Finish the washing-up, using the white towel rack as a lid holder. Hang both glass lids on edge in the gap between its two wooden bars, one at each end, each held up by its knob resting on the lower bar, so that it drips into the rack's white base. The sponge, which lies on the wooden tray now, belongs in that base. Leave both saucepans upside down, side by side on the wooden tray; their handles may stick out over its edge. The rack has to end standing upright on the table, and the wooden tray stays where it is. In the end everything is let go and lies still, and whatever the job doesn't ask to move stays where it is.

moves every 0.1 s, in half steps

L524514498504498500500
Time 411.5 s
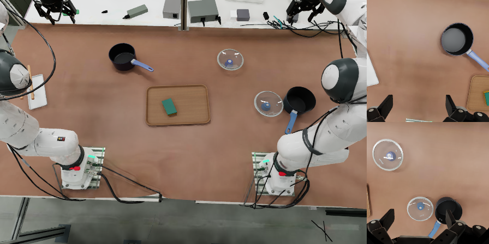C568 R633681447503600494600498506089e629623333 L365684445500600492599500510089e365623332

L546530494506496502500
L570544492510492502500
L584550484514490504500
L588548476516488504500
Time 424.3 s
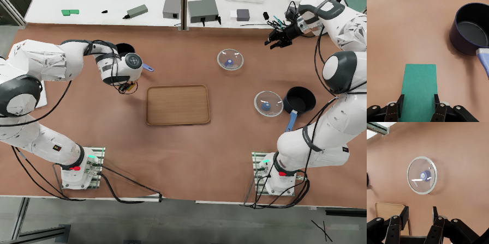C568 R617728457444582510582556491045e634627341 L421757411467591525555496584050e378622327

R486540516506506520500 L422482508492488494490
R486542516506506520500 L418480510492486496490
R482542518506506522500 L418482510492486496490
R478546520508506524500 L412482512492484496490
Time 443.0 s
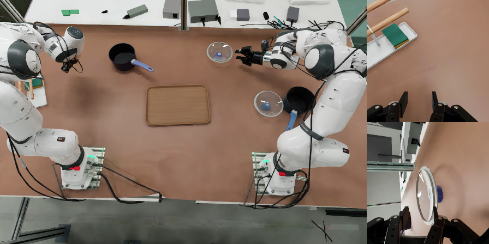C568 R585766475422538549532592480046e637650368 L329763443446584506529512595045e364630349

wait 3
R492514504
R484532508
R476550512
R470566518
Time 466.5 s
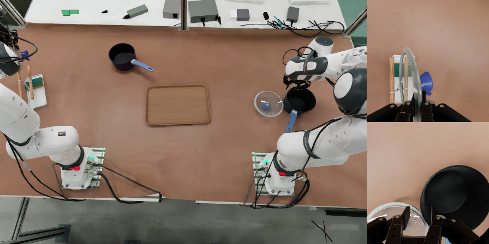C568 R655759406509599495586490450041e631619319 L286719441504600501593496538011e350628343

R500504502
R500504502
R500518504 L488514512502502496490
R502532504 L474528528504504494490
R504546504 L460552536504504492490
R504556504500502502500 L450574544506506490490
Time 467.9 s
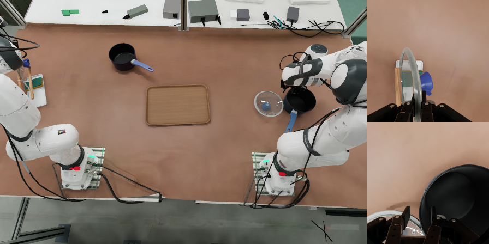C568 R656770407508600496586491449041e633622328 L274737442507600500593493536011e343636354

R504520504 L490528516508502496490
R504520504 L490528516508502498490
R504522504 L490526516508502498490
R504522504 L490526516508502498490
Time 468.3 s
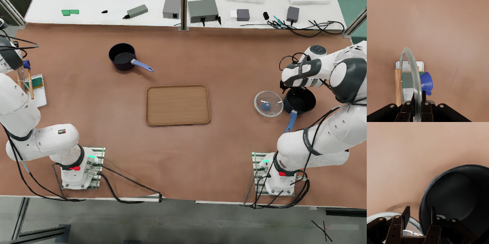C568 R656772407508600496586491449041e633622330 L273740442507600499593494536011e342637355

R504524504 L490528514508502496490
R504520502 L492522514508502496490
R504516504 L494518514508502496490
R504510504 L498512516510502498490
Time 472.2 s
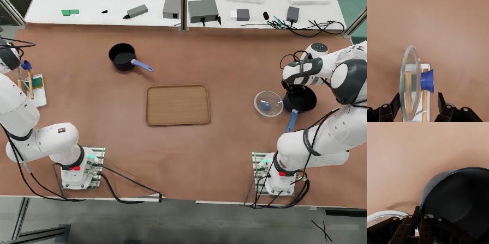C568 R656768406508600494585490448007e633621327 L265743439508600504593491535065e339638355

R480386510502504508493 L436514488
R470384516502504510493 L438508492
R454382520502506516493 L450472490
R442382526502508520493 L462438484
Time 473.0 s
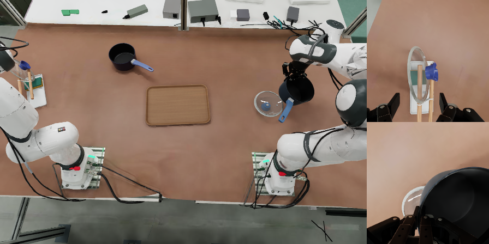C568 R641742410492599494580503439007e630618311 L260729435509599506593489536070e339635350

R452420528500508518493 L578432492492484500500
R466438522500506514493 L564464488492486500500
R464442522500508514493 L566478488492486500500
R460440524500510516493 L570482488492484502500
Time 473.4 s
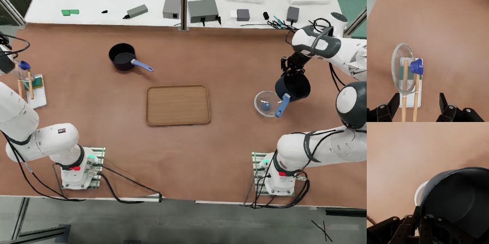C568 R634735413483598493577509437007e629618310 L273720437510599507590488541070e345630345

R450436526500512518493 L578480492492484502500
R460442524500510514493 L564480492492486504500
R458442526500510514493 L568480496494486504500
R452442526500510516493 L570482498494484504500
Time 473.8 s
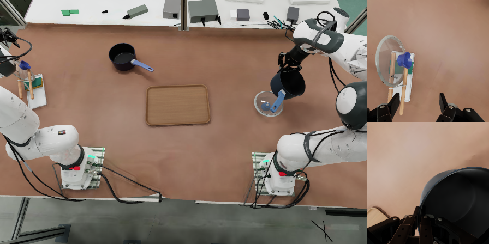C568 R627730415475597494574515434007e629618310 L284717437511599506588488546070e349627341

R444440528498512520493 L578484502496484504500
R456448524498510516493 L562488502496486504500
R454450526498510516493 L564490504496486506500
R450454530498512518493 L566490504496486506500
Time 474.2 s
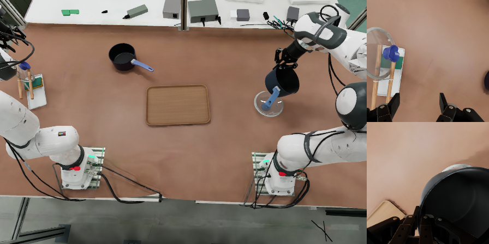C568 R619725417467594494570520432007e629618310 L296716439512599506586487550070e352625337

R442454534496512520493 L576490506496484506500
R454460530496510516493 L560490504496486506500
R452464534496510518493 L562490504498486506500
R448468538496510520493 L564490506498484506500
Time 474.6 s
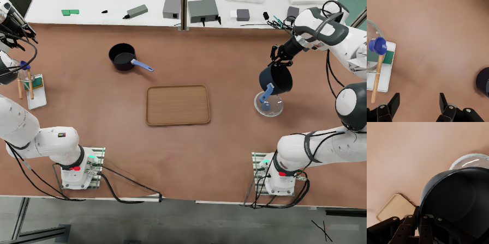C568 R612721418460591494566525429007e629618310 L307715441512599506583487554070e354624334

R440470542494512522493 L574490508498484506500
R452476540494510518493 L558492506496486506500
R450480542494510518493 L560490506496486506500
R446480544494510520493 L562490508498486506500
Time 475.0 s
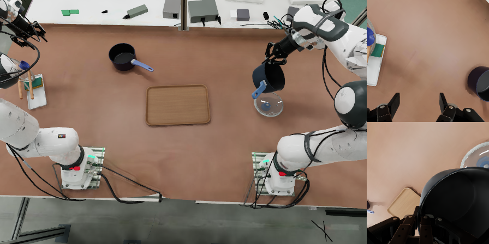C568 R603719421450587495561531427007e628618312 L320715443512599506580487558070e357623331

R438480546492510524493 L570490512498484508500
R450480542492508520493 L556490508498486508500
R448482544494508520493 L560490508498486508500
R444484546494510520493 L562488510498484506500
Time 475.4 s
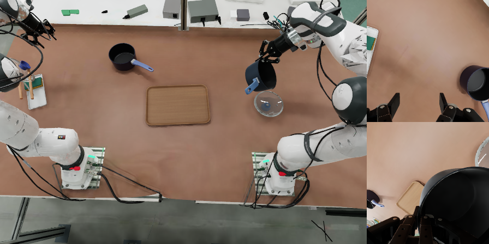C568 R594718423442581495556534424007e628619316 L332714446512599506577487562070e359622330

R436484548494510524493 L570488512498484506500
R450486544494508520493 L554490510498486506500
R448486546494508520493 L558490512500486506500
R446486548494508522493 L560490512500484506500
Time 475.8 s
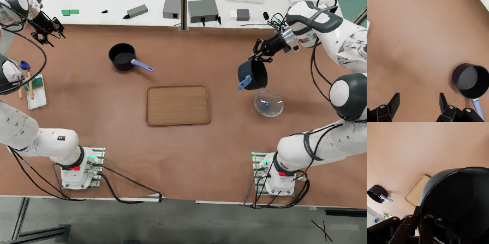C568 R586718426435576495550537422007e627619319 L343713448512599506574487566070e361622329

R436484550494508524493 L570490514500482506500
R450486544496506520493 L556490512500486506500
R448488546496506522493 L560490512500486504500
R444486548496508524493 L562490514500486504500
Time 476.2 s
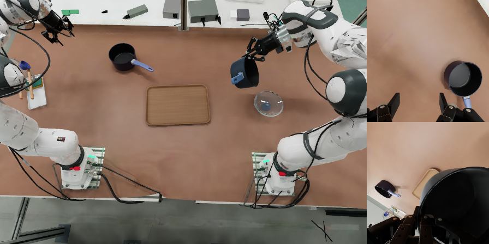C568 R577718428428569495544539419007e627620323 L355713450511599507571487569070e362622329

R438486550498508526493 L570488516500484504500
R450486546498506522493 L556490514500486504500
R448488546500506522493 L562488514502486502500
R444488550500506524493 L566488514502486500500
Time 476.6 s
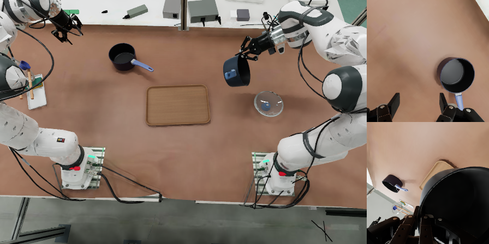C568 R568718431422562496538542417007e626621327 L366712451511599508568487572070e364622329

R438488552500508526493 L576486516504484500500
R450490548500506522493 L562488512502486498500
R448492550498506522493 L568488506502486498500
R446490554498508524493 L572488500504486496500
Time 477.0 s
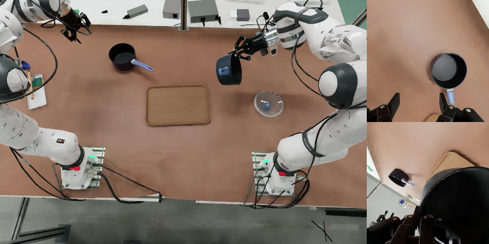C568 R561718433417555496533544416007e625622331 L376712452512599509565486574070e365621329

R438488556498508526493 L582488496504484494500
R450490550500506522493 L568488494504486494500
R448492550500506522493 L570488488504486494500
R444492552500508524493 L574488486504484494500
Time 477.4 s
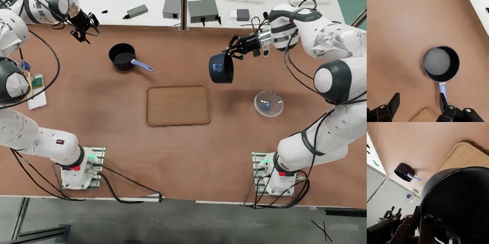C568 R552718436411546498525545414007e623625336 L389711452513598512562482577070e367621327

R436490554498510526493 L584486484504484492500
R450490550498508522493 L570488486502486494500
R448494552498508522493 L572488486502486494500
R446494554500508524493 L574488486504484494500
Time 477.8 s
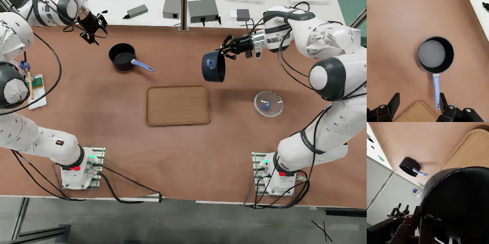C568 R543718439407538499519545413007e622627341 L400710449515598514558480579070e368621324

R438492558500510528493 L584488484504484492500
R450494552500508524493 L568490486502486492500
R448496552498508524493 L570488484502486492500
R444494552498508524493 L572486484504484492500
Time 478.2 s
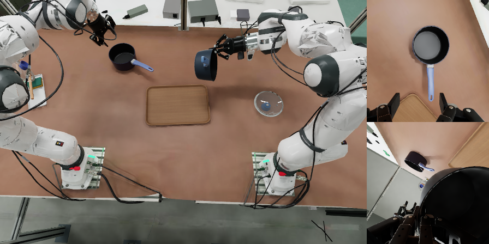C568 R535719442404529502512546412007e620630346 L412709447517597517554477581070e369620322

R438492554498510528493 L584486482504484492500
R450490550500508524493 L570488484502486494500
R448494550498508524493 L572488482502486494500
R446494552498508526493 L574488484502486494500
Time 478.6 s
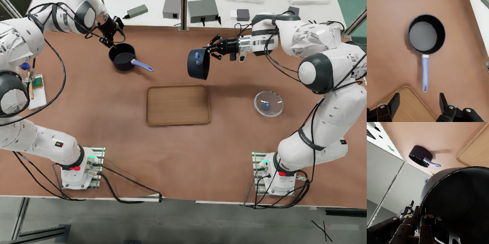C568 R527720444402521504506545411007e618633350 L422709444518596519551474582070e370620321

R440492556498508530493 L582486484504484492500
R450492550500508526493 L566488486502486494500
R452494550500508526493 L570488486502486494500
R456494550498508524493 L572488486502486494500
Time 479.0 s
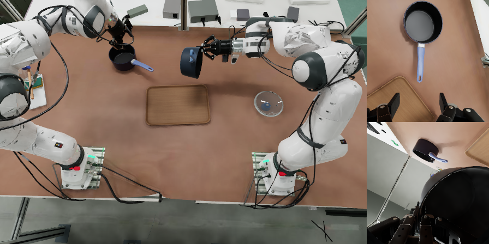C568 R518721447401511507499544410007e616638356 L435708441521595521546471584070e372620320

R452490550498508526493 L582486486504486494500
R462488546500506522493 L566490488504488496500
R468488544500506522493 L568492490504486496500
R474488542500506520493 L570492492504486496500
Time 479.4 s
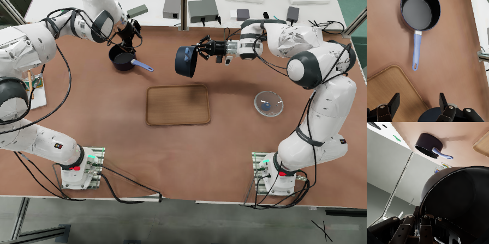C568 R512722449400505508495543410007e614642360 L447706437524594524541468585070e373620319

R476488544500508520493 L578492492504484496500
R482486540500506518493 L564494498502488498500
R488486536500506514493 L570496500502488498500
R496484534500504512493 L576498504504486498500
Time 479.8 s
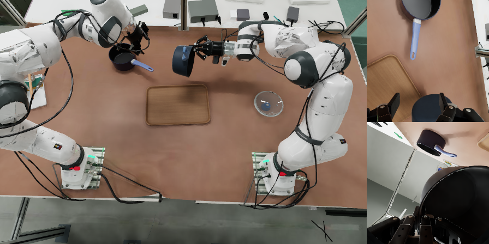C568 R509723450400501509493542409008e613644362 L456705433525593526538466586070e374620319

R500482532502504510493 L590496506504486496500
R502482532502504510493 L578498510502488498500
R502482530502504510493 L584498510502488496500
R504486526500504510493 L588496514502488496500
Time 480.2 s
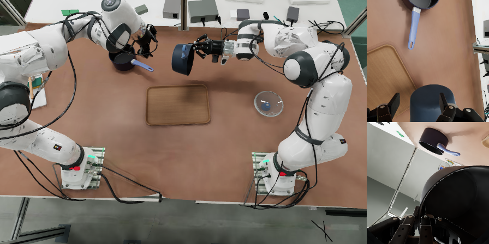C568 R508721453400499510491542410008e613645363 L468704429525592530533463587070e376621320

R504494518500504506493 L598494514502486494500
R506498512 L584494516502488496500
R504500504 L586494516502488496500
L582496518502488496500
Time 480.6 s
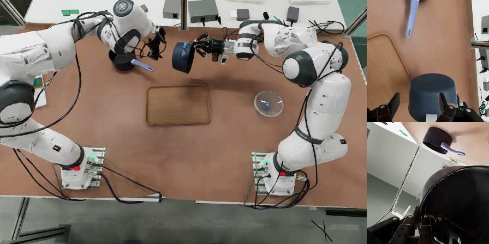C568 R509721455401497511489542410008e613646364 L479704427526591532529461587070e379621323

R498496496 L580496518502488494500
R498496494 L574496518500488494500
R498498496 L564498520500490496500
L554496524500490496500
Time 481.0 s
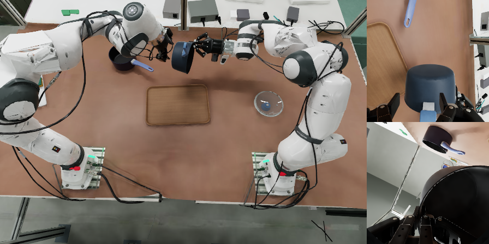C568 R509721455401496511489542410008e614647364 L487703425527590534526460588070e381622325

L546496524500492498500
L540496526500492498500
L538498524500492498500
L536498524500492498500
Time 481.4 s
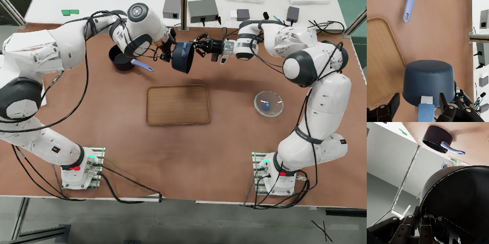C568 R509721455401496511489542410008e614647364 L491703424527590535524459588070e383623327

L536500524500492498500
L536498524500492498500
L530500526500492498500
L524500526500494498500
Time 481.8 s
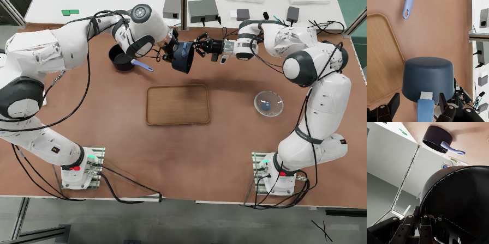C568 R509721455401496511489542410008e614647364 L494703424527590535523459588070e383623328

L518500528500494500500
L516500528500494500500
L516498528500494500500
L516500528500494498500
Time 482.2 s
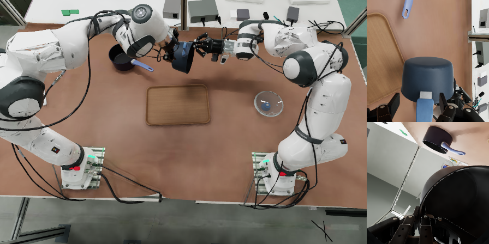C568 R509721455401497511489542410008e614646364 L494703424527589536523458588070e384624328

L516500524
R502500496 L512498518
R502502496 L506496512
L502494504
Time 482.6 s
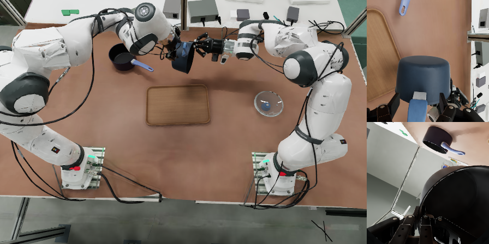C568 R509721455401497511489542410008e614646364 L497703427528589536521458588070e386625331

L496494498
L492494494
L492496494
L492498496
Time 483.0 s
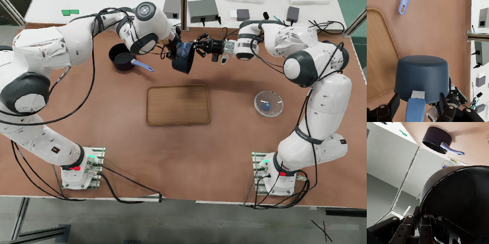C568 R509721454401497511489542410008e614646364 L497703427528589536521458589070e386625332

L490498496
L492498496
L492496496
L492496496
L494498496
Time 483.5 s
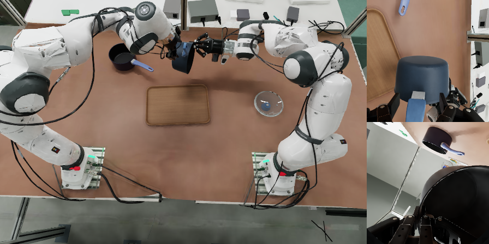C568 R509721454401497511489542410008e614646364 L497703428527589536521458589070e386625332

L494498496
L494502496
L496504496
L496504496
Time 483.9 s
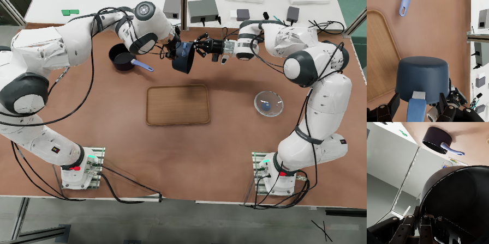C568 R509721454401497511489542410008e614646364 L496703427527589536521458589070e385625331

hold
hold
hold
hold
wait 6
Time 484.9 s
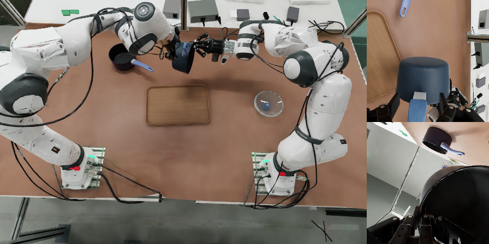C568 R509721454401497511489542410008e614646364 L496703427527589536521458588070e385625331

hold
hold
L504506502500504494500
L506512502502508490500
L506518502502512484500
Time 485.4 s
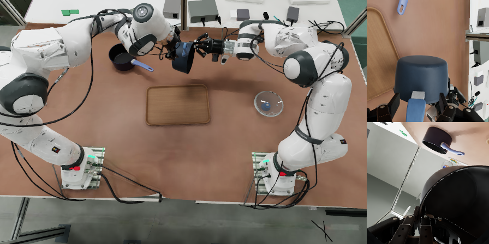C568 R509721454401497511489542410008e614646364 L496703427529588537520457588070e385625331

L506522498502516482500
L514520494502516484500
L524516490502514486500
L536510484500512492500
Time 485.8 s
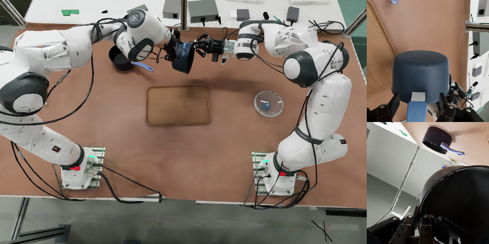C568 R509721454401497511489542410008e614646364 L498706428539585536522453586070e385625331

L544506484500508494500
L546504486498506498500
L548506492
L542508498
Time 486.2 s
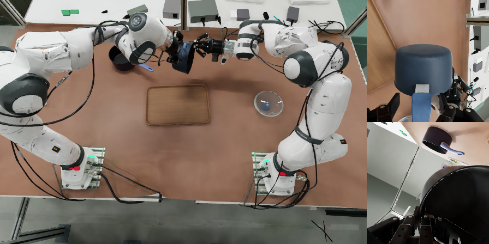C568 R509721454401497511489542410008e614646364 L501706425541584536523453585070e385625331

L536508506
L530508510
L526506514
L526506514498500498460
